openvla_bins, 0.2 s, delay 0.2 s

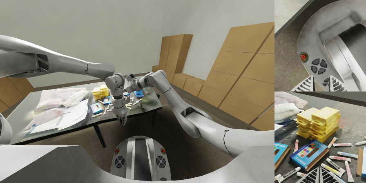R -139 -4 728, -68 22 70, 59 -42 70, 0. L -111 235 579, 0 86 51, 87 25 -43, 22. Base. Camera 554, 0 -86 -51

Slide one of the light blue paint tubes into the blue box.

128 128 128 128 128 128 0 128 128 128 128 128 128 49 136 130 124
